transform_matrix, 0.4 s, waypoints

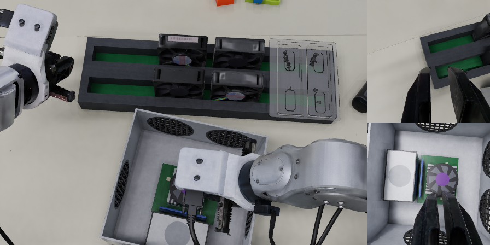R 216 11 121, 8 51 -86, 99 -10 4, 6. L 385 219 154, 69 -23 -69, -31 -95 1, 17. Camera 89 35 721, 34 1 -94, 4 -100 0
right matrix: 0.064 0.995 0.080 0.216 0.857 -0.096 0.506 0.011 0.511 0.036 -0.859 0.121; gripper: 0.006
left matrix: 0.657 -0.306 0.689 0.385 -0.205 -0.952 -0.228 0.219 0.725 0.008 -0.688 0.154; gripper: 0.017

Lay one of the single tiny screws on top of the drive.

right matrix: -0.005 1.000 -0.002 0.181 0.893 0.005 0.450 0.046 0.450 0.001 -0.893 0.101; gripper: 0.000
left matrix: 0.658 -0.306 0.688 0.385 -0.204 -0.952 -0.229 0.219 0.725 0.011 -0.689 0.154; gripper: 0.018
